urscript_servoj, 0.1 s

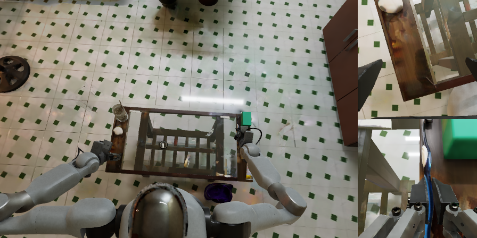R joints -44 34 -22 75 73 -13 13, 529 -427 14, 64 -2 -77, -3 -100 0, 10. L joints 19 1 52 -127 -87 28 -24, 332 327 173, 40 -12 -91, -29 -96 -1, 98. Camera 44 -40 1473, 36 0 -93, 3 -100 1
servoj([-0.7734, 0.5860, -0.3852, 1.3119, 1.2706, -0.2296, 0.2274]) # right
rq_move(230) # right
servoj([0.3262, 0.0214, 0.9131, -2.2085, -1.5258, 0.4898, -0.4249]) # left
rq_move(1) # left

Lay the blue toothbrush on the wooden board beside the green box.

servoj([-0.7744, 0.5879, -0.3862, 1.3092, 1.2672, -0.2200, 0.2269]) # right
rq_move(194) # right
rq_move(0) # left
